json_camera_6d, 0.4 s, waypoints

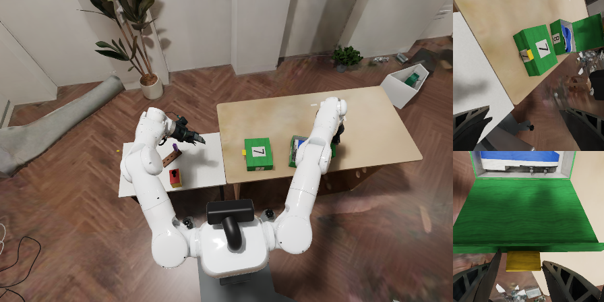R 578 -55 1268, 42 51 76, 21 -86 46, 44. L -138 -39 1229, 73 36 59, 63 -3 -77, 79. Camera 1316, -2 -48 -88
{"right": {"position": [0.578, -0.055, 1.268], "rotation": [-0.885, 0.033, 0.465, 0.211, -0.861, 0.463], "gripper": 0.044}, "left": {"position": [-0.138, -0.039, 1.229], "rotation": [0.261, -0.934, 0.246, 0.635, -0.026, -0.772], "gripper": 0.079}}

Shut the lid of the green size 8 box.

{"right": {"position": [0.564, -0.060, 1.270], "rotation": [-0.892, 0.031, 0.451, 0.204, -0.862, 0.463], "gripper": 0.033}, "left": {"position": [-0.138, -0.039, 1.229], "rotation": [0.261, -0.933, 0.246, 0.635, -0.026, -0.772], "gripper": 0.079}}
